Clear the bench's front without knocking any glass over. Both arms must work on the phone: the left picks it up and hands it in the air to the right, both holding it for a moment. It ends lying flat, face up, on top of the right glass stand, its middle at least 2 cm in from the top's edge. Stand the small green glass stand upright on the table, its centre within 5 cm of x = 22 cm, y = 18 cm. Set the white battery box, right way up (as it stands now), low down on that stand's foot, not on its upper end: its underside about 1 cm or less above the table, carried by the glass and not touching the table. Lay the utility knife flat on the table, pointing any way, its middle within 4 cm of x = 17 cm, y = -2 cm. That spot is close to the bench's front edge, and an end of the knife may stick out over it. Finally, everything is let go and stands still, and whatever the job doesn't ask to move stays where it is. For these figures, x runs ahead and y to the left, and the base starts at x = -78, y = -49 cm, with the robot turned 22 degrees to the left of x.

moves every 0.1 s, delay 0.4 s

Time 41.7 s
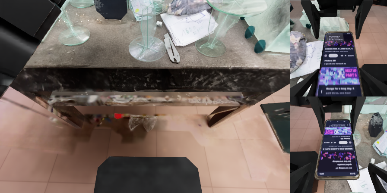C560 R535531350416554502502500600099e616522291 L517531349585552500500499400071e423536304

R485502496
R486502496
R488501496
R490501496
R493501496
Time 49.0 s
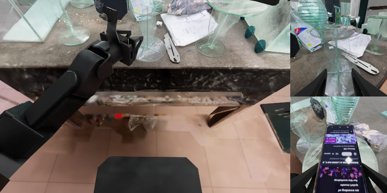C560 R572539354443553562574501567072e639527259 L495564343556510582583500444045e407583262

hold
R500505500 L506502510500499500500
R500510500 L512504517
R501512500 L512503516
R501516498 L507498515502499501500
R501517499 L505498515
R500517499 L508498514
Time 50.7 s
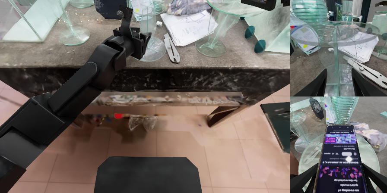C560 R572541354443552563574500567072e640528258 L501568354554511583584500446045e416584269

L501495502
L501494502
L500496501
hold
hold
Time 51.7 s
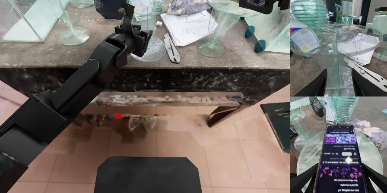C560 R572543354443553563574500567073e640529258 L502567355554510583584500445038e417584271

L499501500500500500495
L499501500500500500495
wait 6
R504486495 L499492500
R507472491 L499483500
R493467486501503500500 L492481502500497500495
R475468486502505500500 L484480505502495499495
R460479480502501499500 L481479506503495498496
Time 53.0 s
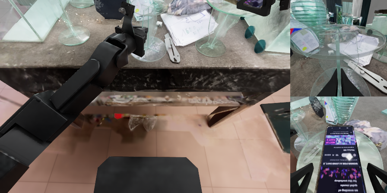C560 R572543354443553562574500567095e640528258 L503567355554510583584500446005e417584271

R454485481502500500466 L474480508504493498496
R454489482501501499466 L469482509504492498496
R452491481501501499478 L467485509504491499496
R462493484501499499500 L476486506504493499496
R462498484500499499500e485508524 L477487506504493499496
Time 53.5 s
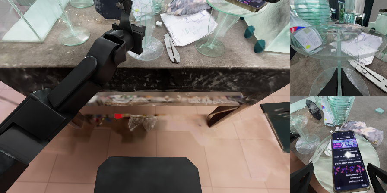C560 R570535349450555567580501560095e640526257 L500566356551515585585499448005e417583272

R464500487500504499500e480508530 L474487507504492499496
R451501482500502500500 L468488509503491499496
R461502483 L475487507503493499496
R465505487500499499500 L474488508504493499496e496501495
R469512492499505499500 L471490509504492499496
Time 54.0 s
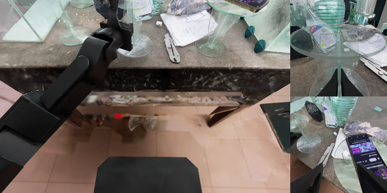C560 R554533344459557572587500549060e634528268 L488565359540514590591499459005e413583269

R458519489497504499500 L465492511503490499496
R464512489 L475490508503493500496
R475517495499500499500 L477487507503494500496
R486524503499506499500 L477488507503494500496
R479536503497505498500 L474487508503494500496
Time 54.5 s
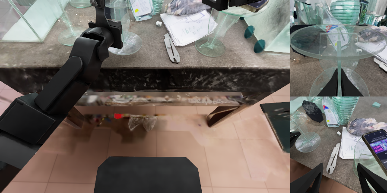C560 R542537341467558575592500540060e625530280 L479565362531513594595499469005e412584266

R482528501497502498500 L479488507503495500496
R492531505496503498500 L485488504503496500496
R498530512498505499500 L492488502503498499496
R498541514496506499500 L493488502503498499496
R496532508497504499500 L493488502503499499496
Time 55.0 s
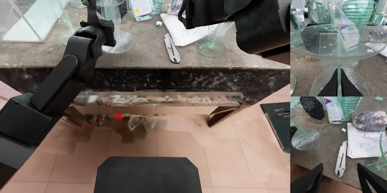C560 R529548339473559576594500533060e612534292 L470566365523514596597500477005e410583265

R497529509497504499500 L493488502503499499496
R498527511498504499500 L494489502503499500496
R498532511497505499500 L498492501
R498528509498504499500 L500493500
R498518507 L501493500
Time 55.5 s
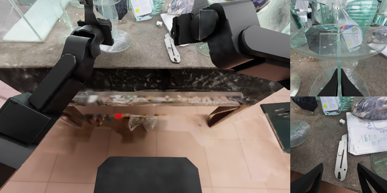C560 R529561343479562575596500527060e607541294 L468566365522513597598499478005e409583265

R498514506 L500494500
R497512506499501500500 L500496500
R497513505
R496510504
R497507504
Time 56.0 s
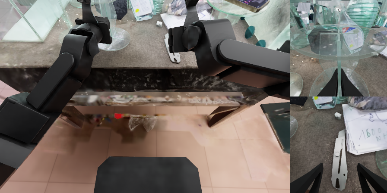C560 R529572347484563576598500520060e604547293 L467564366521512597598500479005e409582265

R497507504499501501500
R497508504
R496508504
R497505503
R497501502
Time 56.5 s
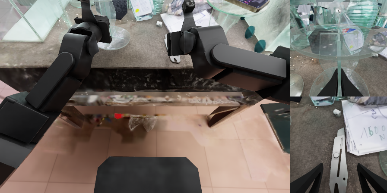C560 R529577349486563576598499519060e604551292 L467563366521511597598500479005e408582265

R497500501
R497500501
R498499501
hold
hold
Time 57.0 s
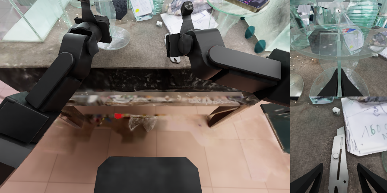C560 R529579350486564576598499519060e603552292 L467563366521511597598500479005e408582265

hold
R498507506500502500500 L500505500
R497512510 L500508500
R497514508 L500511500
R501515505498502499500 L500516500
R502511505 L499519500
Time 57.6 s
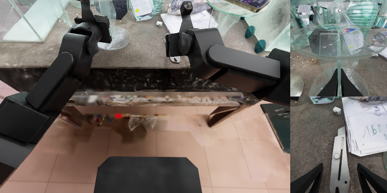C560 R528579350486564576598500519060e603552292 L467563366521511597598500479005e408582265

R500510504 L500520500497499500496
R500509502 L500517500497499500496
R501509501 L501513500
R500508501 L502511500
R500509500 L502510500
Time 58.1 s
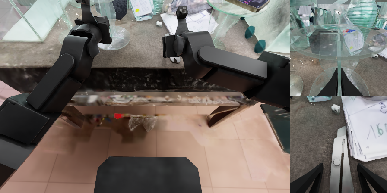C560 R527584355488564576599499517060e600555293 L466564366521509597598500479005e408583264

R500510500 L502511500
R500507500 L502509500
R501507499 L501506500
R501506498 L501506500
R501507498 L501506500
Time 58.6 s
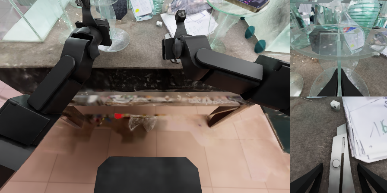C560 R527587356488564576599499516060e599557292 L466566366520510597598500480005e408583264

R501506498 L501505499
R501506498 L502504500
R501506498 L502504500
R501506498 L502503500
R501505499 L501503500
R501505499 L501503500
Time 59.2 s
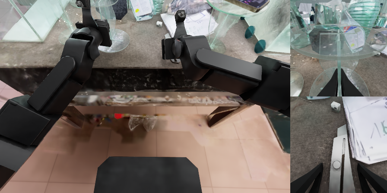C560 R527587356487563577599500516060e599558292 L466566366520510598598500480005e408583264

R501505499499501500460 L500502500499500500538
R501505499499501500460 L500502500499500500538
R500505498499500500463 L500501499500500500530
R498505496499499500475 L501501499500500500510
R499505496499499500475
R499505496499499499475
R499505496
R499505496
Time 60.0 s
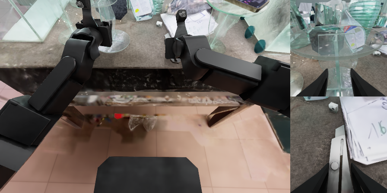C560 R528587357488563577599500515037e599558292 L466567366520510598598500480041e409583264

R499505496
R499505496
R499504497
R499505497
R499505497
R499504497
R499505497
R494498494
R489491491
R481484487499496500490
R477478485501492500490
R476479487503485501490
R477481491504480501490
R486484494503481502490
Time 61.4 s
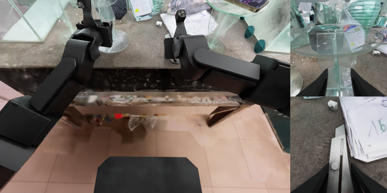C560 R527587356490564576599500513037e598557293 L466567366520510598598500480041e409584263

R494484498504483502490
R494485497504483502490
R491485495503482502490
R491485496503483502490e514494494
R492484499504483502490e512493495
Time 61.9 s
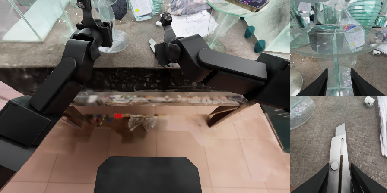C560 R515586347469567567590500543037e600555293 L466567366520510598598500480041e409584264

R493486502504485503490
R498490504503488501490
R503495508503495500490
R504498512504499501490
R503500510504500501490
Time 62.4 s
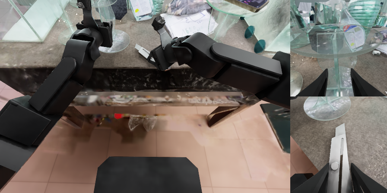C560 R507586340445566551569502573037e605554290 L466567366520510598598500480041e409584264

R504502508
R504502506
R505502505
R505502505
R505502505
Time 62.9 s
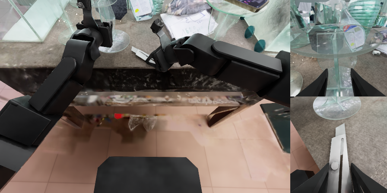C560 R505587340439564546562502579037e607553289 L466567366520510598598500480041e409584264

R505502505501501498521
R505502505501501498521
R505501505501502499519
R500500500500500500500 B500500500
hold
R501499501
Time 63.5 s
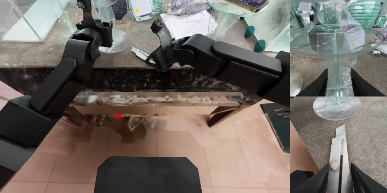C560 R505587340438564546561502579045e607553289 L466567366520510598598500480041e409584264

R503499501
R502499501
R505488499
R508476496
R517469490502501500500 L498499489
R523462487505501502500 L496498478
R521461489506500503500 L495498474
R521466486507500504500 L493498474500500501505
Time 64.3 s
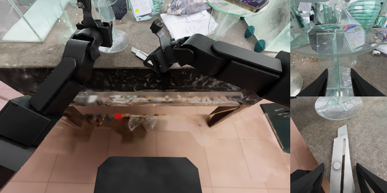C560 R505587339438565544561503579056e607553289 L466567366520510598598500480041e409584263

R523471482507501504500 L492496474500500501505
R529474478507501504500 L496497471
R520480484505500503500e522498476 L495497480
R519479485505500503500e521497476 L509500488498501501500
R521476483507501505500 L521503492496501502500
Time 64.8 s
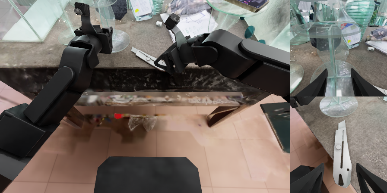C560 R515579331438564546562503578056e617549282 L467567357521511597598499479044e407585258

R530476477507501504500 L534504491495504501500
R522481485505501502500 L529499494498504499500
R513482489505501502500 L526497503498503500500e519506513
R510481489505500503500 L527501511496503501500
R516482485505500502500 L537503515495505500500
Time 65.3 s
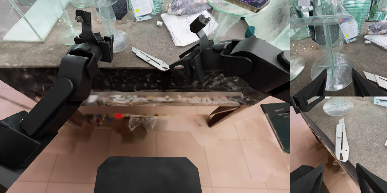C560 R527574322436558551563502577056e628547270 L470570349521517596598501479045e407587256

R514484493505501501500 L521506511496503501500
R505486497504500501500 L517506515496502502500
R499488500503499502500 L521508521495503502500
R498488500503499501500 L529506528495504502500
R499489502503500501500 L518506519496502501500
